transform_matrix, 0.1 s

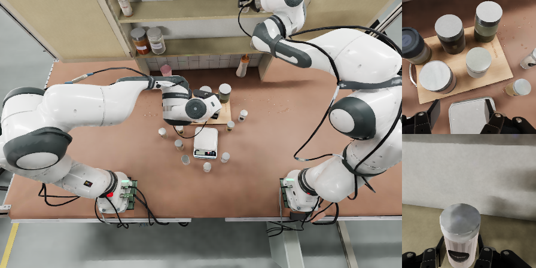R 760 -187 529, 82 20 -54, 23 -97 0, 43. L 339 6 232, 42 -12 -90, -28 -96 -1, 65. Camera -92 24 1048, 36 1 -93, -1 -100 -1
right matrix: 0.530 0.234 0.815 0.760 0.126 -0.972 0.197 -0.187 0.839 -0.002 -0.545 0.529; gripper: 0.043
left matrix: 0.861 -0.283 0.423 0.339 -0.258 -0.959 -0.116 0.006 0.439 -0.010 -0.898 0.232; gripper: 0.065

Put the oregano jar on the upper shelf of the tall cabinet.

right matrix: 0.530 0.233 0.815 0.760 0.124 -0.972 0.197 -0.187 0.839 -0.003 -0.545 0.529; gripper: 0.021
left matrix: 0.758 -0.324 0.566 0.314 -0.255 -0.946 -0.199 -0.060 0.600 0.007 -0.800 0.183
